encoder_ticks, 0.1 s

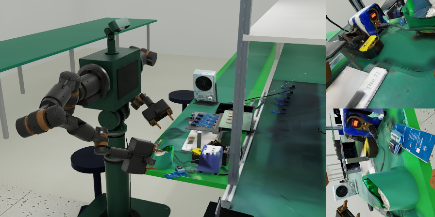R joints -18 18 129 132 99 30 -145, 348 -291 108, 51 76 -41, -23 -34 -91, 72. L joints 101 70 -19 -128 50 40 -17, 249 95 115, 72 -66 -23, -67 -57 -47, 71. Camera 867 -1612 857, -33 88 -34, 94 35 0
1839,2254,3512,3555,3173,2392,400,72,3197,2840,1828,592,2618,2501,1857,71

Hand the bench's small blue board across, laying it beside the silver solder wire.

1839,2254,3512,3555,3173,2392,400,72,3279,2807,1797,557,2551,2408,1736,72
